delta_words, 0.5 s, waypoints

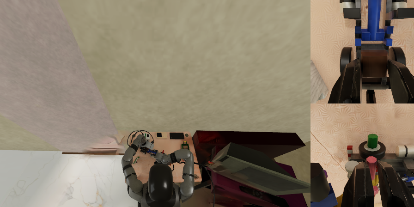R 64 1056 274, 7 99 11, -91 2 42, 9. L -54 1087 387, 23 97 -11, -41 -1 -91, 26. Camera 1145, 2 77 64, 100 -2 0

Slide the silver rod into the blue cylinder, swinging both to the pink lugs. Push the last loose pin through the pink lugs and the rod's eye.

R right 2 up 2 away 4 tipaway 0 close 9 L up 1 away 1 tipaway 0 close 26
